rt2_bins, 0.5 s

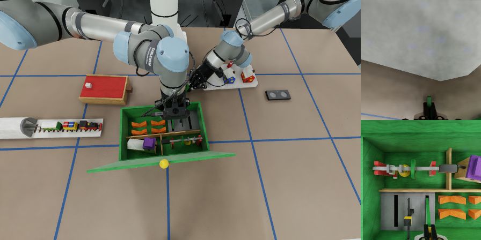R 508 19 130, 0 0 -100, 7 -100 0, 7. L 315 114 19, 28 -58 -77, 90 44 0, 6. Camera 804 7 707, -41 7 -91, 6 100 5

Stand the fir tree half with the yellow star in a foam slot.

0 128 128 124 128 128 128 254 128 128 128 128 128 128 255
